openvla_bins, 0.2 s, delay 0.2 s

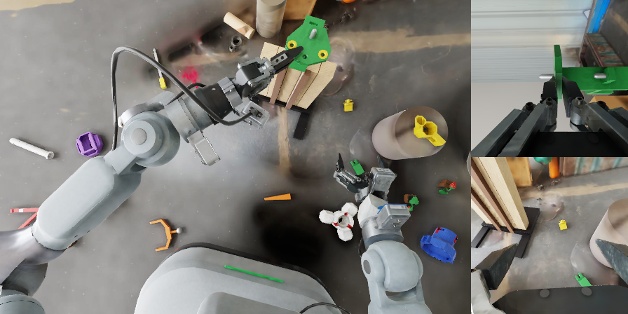R 330 -6 733, 8 -75 66, 100 6 -6, 101. L 107 -181 472, 86 -52 0, 5 7 100, 8. Camera 967, -5 -7 -100

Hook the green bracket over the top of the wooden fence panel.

128 128 128 128 128 128 255 126 130 138 128 128 128 0
